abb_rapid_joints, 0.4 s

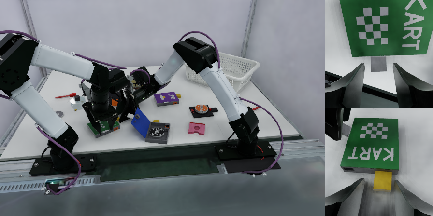R joints 45 135 82 9 -71 -42, 244 146 18, -50 84 -21, 86 51 -3, 45. L joints -48 70 37 -51 -21 -77, 145 191 37, 30 17 -94, 50 -87 1, 45. Camera -575 52 607, 82 -9 -56, -11 -99 0
T_ROB_R: MoveAbsJ [44.6,135.1,82.3,8.7,-71.4,-41.8], vmax, fine, tool0;
T_ROB_R: g_MoveTo 44.9;
T_ROB_L: MoveAbsJ [-47.5,70.2,37.1,-51.1,-20.7,-76.7], vmax, fine, tool0;
T_ROB_L: g_MoveTo 45.4;

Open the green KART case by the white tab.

T_ROB_R: MoveAbsJ [44.7,135.7,82.9,9.5,-70.9,-42.7], vmax, fine, tool0;
T_ROB_R: g_MoveTo 46.3;
T_ROB_L: MoveAbsJ [-46.7,70.9,36.5,-49.7,-20.5,-75.8], vmax, fine, tool0;
T_ROB_L: g_MoveTo 46.1;
